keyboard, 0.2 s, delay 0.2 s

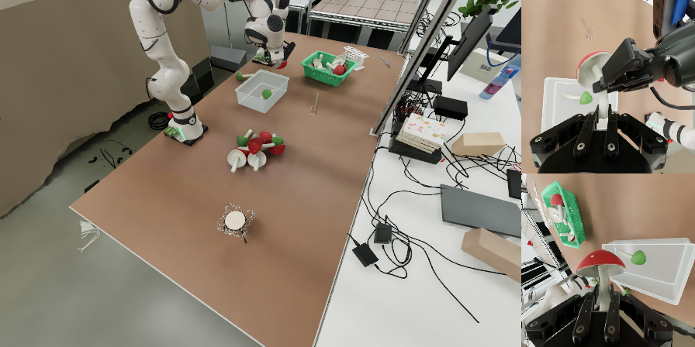R 64 574 1270, 3 72 70, -57 59 -57, 28. L 23 565 1292, -2 91 -41, -46 -37 -80, 20. Camera 874, -2 80 59, 100 2 0

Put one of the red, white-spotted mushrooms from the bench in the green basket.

R> a1 r14 s15 z24 L> d1 r1 w1 x20
